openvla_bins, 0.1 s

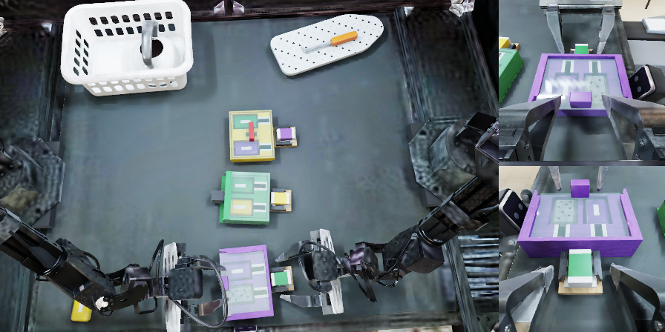R 66 219 786, -84 26 47, -9 -93 35, 62. L -52 222 752, 82 12 56, 10 93 -35, 46. Camera 831, 0 -34 -94

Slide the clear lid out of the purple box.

128 128 128 128 128 128 239 128 128 128 128 128 128 172
